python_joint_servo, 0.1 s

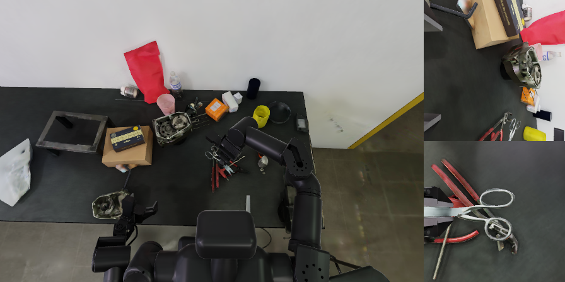R joints -90 -13 100 -68 -117 75 -17, 447 -15 85, -4 12 -99, 76 -64 -11, 14. L joints 59 15 42 -158 28 46 -24, 260 334 137, 79 -21 -58, -27 -96 -2, 107. Camera 61 30 1219, 41 1 -91, 2 -100 0
right.servo_j([-1.570, -0.218, 1.749, -1.185, -2.036, 1.304, -0.300])
right.gripper.move(0.014)
left.servo_j([1.038, 0.253, 0.736, -2.755, 0.495, 0.799, -0.418])
left.gripper.move(0.107)

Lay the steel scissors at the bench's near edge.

right.servo_j([-1.571, -0.220, 1.744, -1.188, -2.038, 1.307, -0.301])
right.gripper.move(0.000)
